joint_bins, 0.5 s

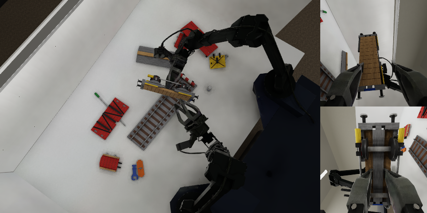R joints 10 36 20 90 92 -63, 337 -14 197, -22 97 4, 11 7 -99, 24. L joints -75 22 54 -62 -91 -68, 261 18 217, 97 -22 13, -16 -15 98, 68. Camera 177 251 1280, 13 -17 -98, -80 -60 0

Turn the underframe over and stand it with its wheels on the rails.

128 128 128 128 128 128 0 134 137 117 124 131 122 253
